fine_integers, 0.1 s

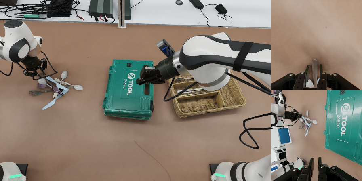R 352 -52 290, -2 71 -71, 3 -71 -71, 15. L 541 505 14, 0 0 -100, 72 -70 0, 26. Camera -2 2 903, 45 -5 -89, 0 -100 6
35163,-5184,29049,-23542,-411,146,1484,54069,50528,1363,28927,12200,3,2613

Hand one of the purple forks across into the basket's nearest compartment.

35159,-5193,29049,-23556,-401,155,1520,54097,50578,1119,28927,12206,42,2631
